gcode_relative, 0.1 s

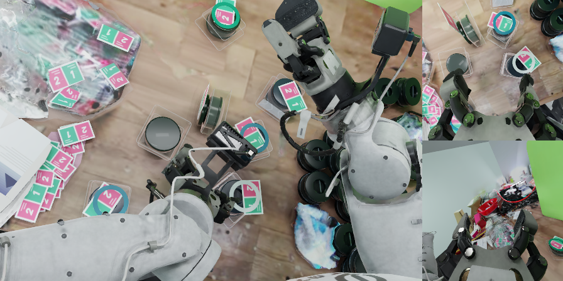R 455 -54 364, 73 63 26, 66 -57 -49, 101. L 296 -25 84, 49 -43 -76, -67 -74 -1, 107. Camera 148 201 861, 25 -28 -92, -8 -96 27

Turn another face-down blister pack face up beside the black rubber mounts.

T1 G91 G1 X0.0 Y0.0 Z0.0 A0.0 B0.0 C0.0 S101.3
T2 G91 G1 X5.2 Y9.3 Z2.1 A-0.4 B-0.1 C1.4 S107.4
